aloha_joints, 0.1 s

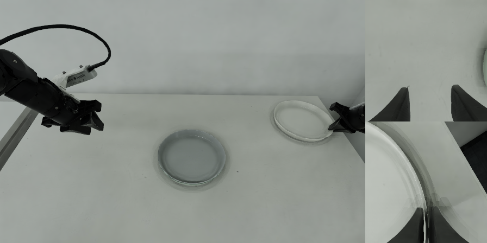R joints -25 131 -96 31 43 -11, 499 -451 26, 44 15 -88, -47 -80 -38, 3. L joints 5 100 -72 -33 53 20, 396 242 125, 30 -37 -88, -3 -92 38, 30. Camera 9 33 523, 72 -2 -70, 0 -100 2
[0.087, 1.753, -1.256, -0.581, 0.928, 0.342, 0.34, -0.442, 2.291, -1.683, 0.550, 0.747, -0.198, 0.03]

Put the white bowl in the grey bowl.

[0.087, 1.753, -1.256, -0.581, 0.928, 0.342, 0.35, -0.443, 2.281, -1.690, 0.541, 0.761, -0.186, 0.00]
